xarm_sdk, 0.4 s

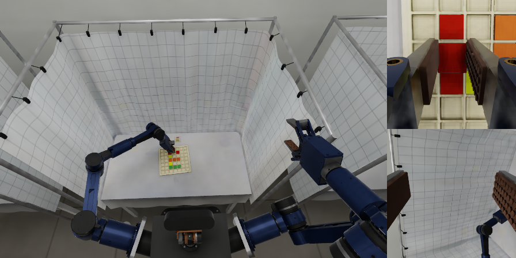R 192 -303 839, 87 3 -49, -48 -10 -87, 63. L 559 112 46, 2 -32 -95, -100 -9 1, 22. Camera -118 -6 1337, 55 -2 -83, -4 -100 0
right.set_servo_cartesian([191.8, -303.4, 839.4, -119.3, -4.3, -85.5])
right.set_gripper_position(709)
left.set_servo_cartesian([558.8, 112.2, 45.9, 179.6, -18.8, -85.0])
left.set_gripper_position(246)

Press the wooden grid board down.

right.set_servo_cartesian([343.1, -141.9, 747.3, -134.1, -20.0, -71.5])
right.set_gripper_position(716)
left.set_servo_cartesian([558.9, 112.2, 46.0, 179.6, -18.8, -85.1])
left.set_gripper_position(123)
